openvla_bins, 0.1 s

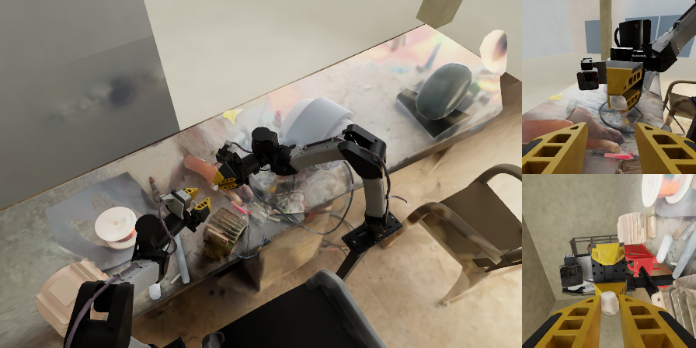R -127 25 958, -83 49 -27, 4 54 84, 15. L -173 65 933, 62 -66 42, 78 51 -36, 41. Camera 1037, 2 -57 -82

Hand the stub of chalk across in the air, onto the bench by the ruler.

128 128 128 128 128 128 27 131 126 128 128 128 127 114
